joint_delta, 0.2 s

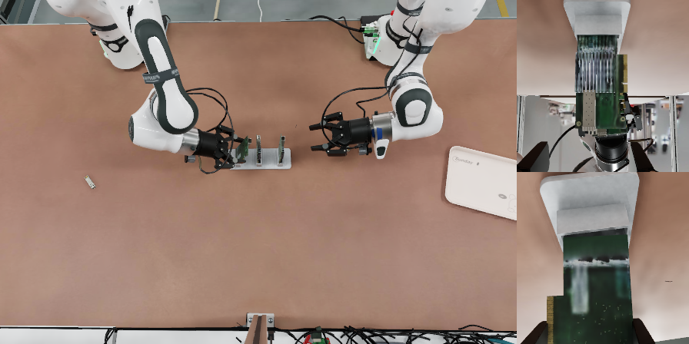R joints 62 33 -31 -117 98 124 54, 463 -48 109, -8 79 -61, -99 -2 11, 66. L joints -29 20 13 -136 -100 108 -27, 443 173 166, 2 -96 -29, 100 2 0, 66. Camera 862 25 1042, -33 -2 -94, 0 100 -2

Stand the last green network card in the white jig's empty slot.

R482507510490544477443460 L500500500500500500500501
